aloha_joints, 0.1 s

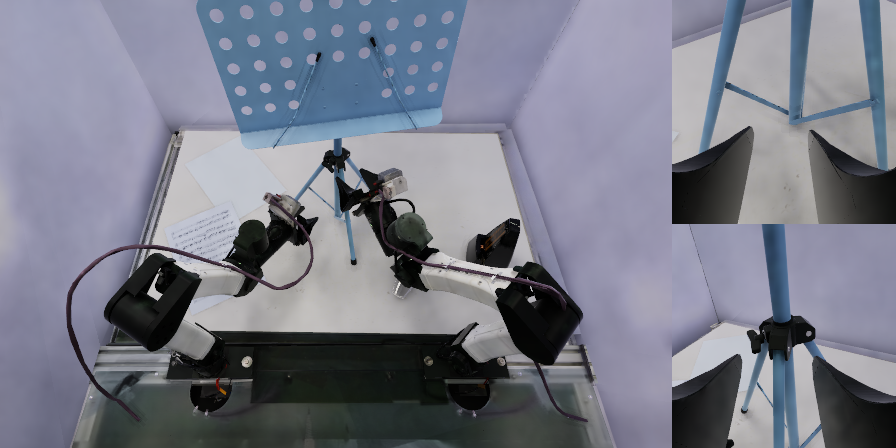R joints 45 80 38 60 18 0, 343 -34 303, 85 43 29, 47 -88 -9, 58. L joints -31 86 24 59 7 0, 341 77 152, 78 -62 -5, -62 -79 1, 45. Camera -165 2 957, 51 0 -86, 0 -100 0
[-0.541, 1.498, 0.422, 1.025, 0.131, -0.003, 0.50, 0.792, 1.400, 0.671, 1.044, 0.306, 0.001, 0.64]

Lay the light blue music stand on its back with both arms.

[-0.561, 1.574, 0.447, 1.133, 0.137, -0.010, 0.50, 0.778, 1.421, 0.703, 1.077, 0.260, -0.064, 0.64]
